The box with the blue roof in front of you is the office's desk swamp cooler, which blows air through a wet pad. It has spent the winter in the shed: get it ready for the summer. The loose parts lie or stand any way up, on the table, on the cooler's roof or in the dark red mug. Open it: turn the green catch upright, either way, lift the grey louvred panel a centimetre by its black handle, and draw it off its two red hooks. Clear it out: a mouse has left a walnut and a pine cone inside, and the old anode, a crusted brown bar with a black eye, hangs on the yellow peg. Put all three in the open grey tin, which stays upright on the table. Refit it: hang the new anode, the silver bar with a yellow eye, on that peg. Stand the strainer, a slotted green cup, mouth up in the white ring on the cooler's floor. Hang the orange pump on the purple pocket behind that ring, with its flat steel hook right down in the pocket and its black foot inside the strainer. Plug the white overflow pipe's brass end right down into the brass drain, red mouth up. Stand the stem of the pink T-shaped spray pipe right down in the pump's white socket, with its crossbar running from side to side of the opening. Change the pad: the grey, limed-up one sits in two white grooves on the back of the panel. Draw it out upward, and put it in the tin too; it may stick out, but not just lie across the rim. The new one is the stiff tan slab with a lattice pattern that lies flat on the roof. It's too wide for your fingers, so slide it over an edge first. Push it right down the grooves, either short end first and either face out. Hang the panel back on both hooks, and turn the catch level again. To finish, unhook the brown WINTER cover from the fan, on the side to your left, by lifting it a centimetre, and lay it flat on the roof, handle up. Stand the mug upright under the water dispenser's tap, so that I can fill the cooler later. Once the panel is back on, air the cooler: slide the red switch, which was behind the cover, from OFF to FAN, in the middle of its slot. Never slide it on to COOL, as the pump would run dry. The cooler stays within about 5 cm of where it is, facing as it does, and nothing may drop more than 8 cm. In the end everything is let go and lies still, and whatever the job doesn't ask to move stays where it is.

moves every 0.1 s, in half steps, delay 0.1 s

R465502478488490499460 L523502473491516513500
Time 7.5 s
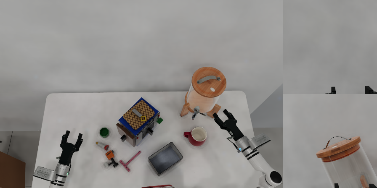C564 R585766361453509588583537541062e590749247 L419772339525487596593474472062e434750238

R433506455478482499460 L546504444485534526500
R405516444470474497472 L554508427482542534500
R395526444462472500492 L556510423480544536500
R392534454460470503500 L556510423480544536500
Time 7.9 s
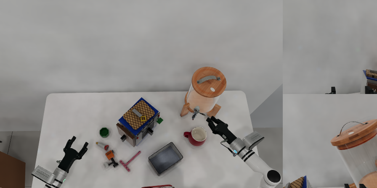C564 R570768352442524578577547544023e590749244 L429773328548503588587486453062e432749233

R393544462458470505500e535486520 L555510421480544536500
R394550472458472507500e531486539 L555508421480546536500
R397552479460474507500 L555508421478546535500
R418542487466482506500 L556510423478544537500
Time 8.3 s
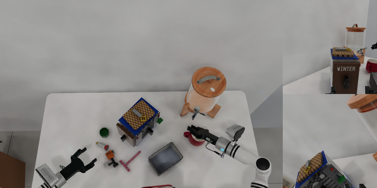C564 R546779345425542552564566539022e594747249 L443774310571533562566498425062e425746227

R435528491475488507500 L556510423480544536500
R467514496486494504500 L545508436485538530500e471482491
R488506499 L535506450489530523500e471482495
L515502474493514513500
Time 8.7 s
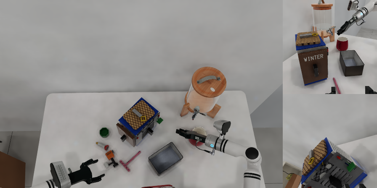C564 R538782344422545543560572534022e594746255 L453776298575554537544500410062e421743225

L503500490498504504500
hold
hold
hold
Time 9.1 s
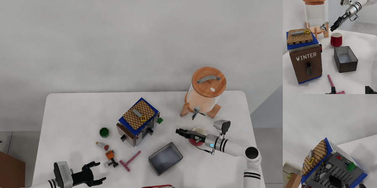C564 R538782344422545543560572534022e592747255 L453776296575556535542500409062e419742225

hold
R476520519486518520500
R454540539471538542500
R439550547462548555500
R436550554460552557500
R437544551467542548500e440512507
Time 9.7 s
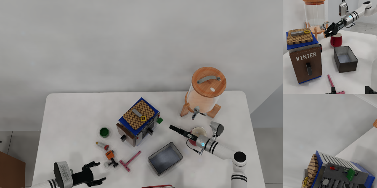C564 R530791352424533555542591503022e583750255 L453776296575556535542500409062e419742225

R441538547474532539500e456502519
R452526542486518522500
R456514535495506509500
R476500523
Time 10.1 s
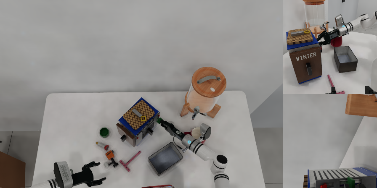C564 R518798361429526565520597483022e573751259 L453776296575556535542500409062e419742225

R491498509
hold
hold
hold
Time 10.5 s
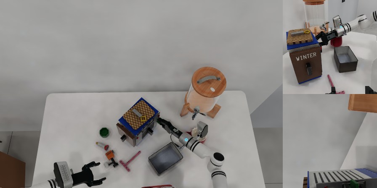C564 R517798362428526565519597483022e572750261 L453776296575556535542500409062e419742225

hold
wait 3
R500500500500500500487
R500500500500500500487
R500500500500500500491
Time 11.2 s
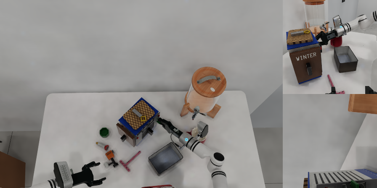C564 R517798362429526565519597483010e572750261 L453776296575556535542500409062e419742225

hold
hold
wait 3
R500498500527490475500
R500498500555480450500
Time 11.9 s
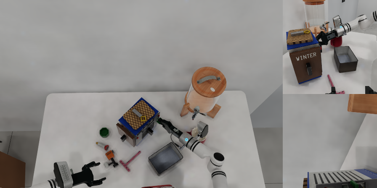C564 R517798362429526565528596492010e572750261 L453776296575556535542500409062e419742225

R500498500564476442500
R500500500566476440500
R498500500567476438500
R498500500569474438500e514498502
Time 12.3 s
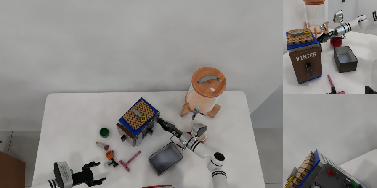C564 R518798362429526565563564543009e573750262 L453776296575556535542500409062e419742225

R498500500567474438500e519496504
R500502498565474438500
R500502498555480450500
R500502498540486461500
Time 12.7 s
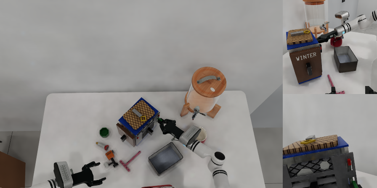C564 R517798362429525565568505573008e574750262 L453776296575556535542500409062e419742225

R500504498520492480500
R502504498506498495500e508498501
hold
R500504498
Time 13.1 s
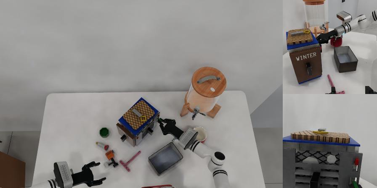C564 R517798362429525565566493575008e575750262 L453776296575556535542500409062e419742225

R500504500
R502504498
R500504498
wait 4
R502502500498500498526
R500502500498500498526
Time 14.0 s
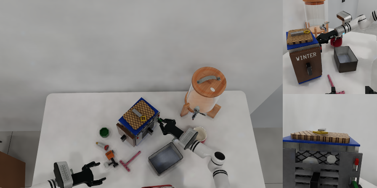C564 R517799362429527565566494575017e575749262 L453776296575556535542500409062e419742225

R502496502502500500517
hold
R500498502
R500496504
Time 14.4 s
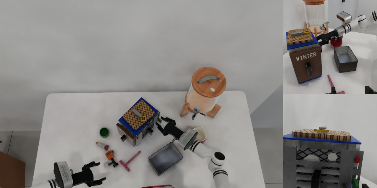C564 R517798362429526565566493575033e575750262 L453776296575556535542500409062e419742225

R500496502
R525490475498500502500
R550484448497498506500
R513496418501500508500
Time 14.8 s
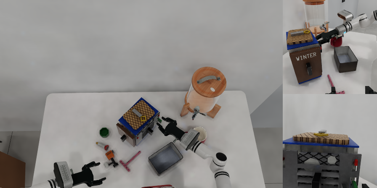C564 R521795358427525564565496575033e576751257 L453776296575556535542500409062e419742225

R459502402501502512500
R417506429500500514500e475510440
R423506475501504512500
R440510507499502506500
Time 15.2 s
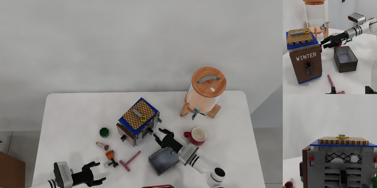C564 R511796346427518566567498574033e574752247 L453776296575556535542500409062e419742225

R454512519
R476502519
R486500504
R496502498
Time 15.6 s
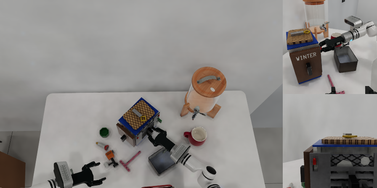C564 R505797348427518566567500574033e573752250 L453776296575556535542500409062e419742225

R496502498
R496500498
R496500498
hold
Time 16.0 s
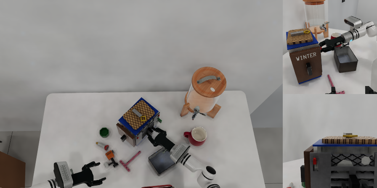C564 R505797348427518566567500574033e573752250 L453776296575556535542500409062e419742225

hold
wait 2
R500500500500500500466
R500500500500500500466
R500500500500500500479
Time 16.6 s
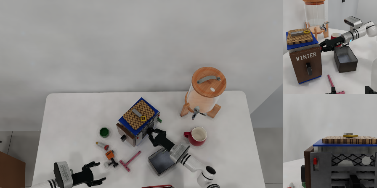C564 R505797348427518566567500574014e573752250 L453776296575556535542500409062e419742225

R500500500500500500487
R500500500500500500487
R500500500500500500487
R500488500
R500476500
R502478500
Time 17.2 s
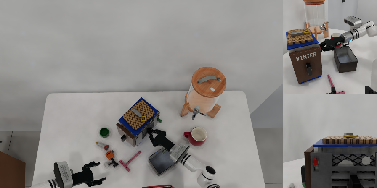C564 R504796348427518566567501574014e574752250 L453776296575556535542500409062e419742225

R502490500
R520498484
R537496468
R561480453495498494490e587484450
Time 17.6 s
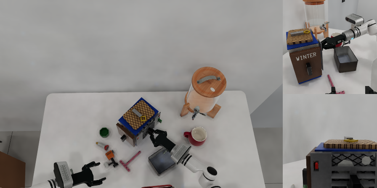C564 R508794345427518566567500574014e581750246 L453776296575556535542500409062e419742225

R574458445489494489490e629464445
R581436453483486472490
R553458474491488475490
R548444482496484468490
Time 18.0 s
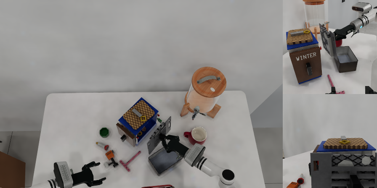C564 R521785338426533559562499578014e604739243 L453776296575556535542500409062e419742225

R532464480488488479490
R564464479498480462490
R588488456490472451490
R604500458493470442490
